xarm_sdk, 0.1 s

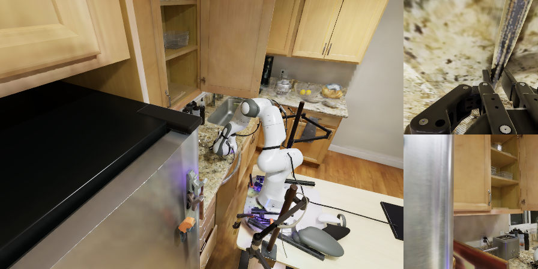R 496 -364 19, 51 -29 -81, 50 87 0, 18. Camera 125 901 1083, 28 -77 -57, -94 -34 0
arm.set_servo_cartesian([495.9, -363.7, 18.8, 179.9, 35.9, 150.3])
arm.set_gripper_position(176)

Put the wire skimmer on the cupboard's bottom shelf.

arm.set_servo_cartesian([495.2, -363.2, 21.1, 179.9, 35.9, 150.3])
arm.set_gripper_position(4)
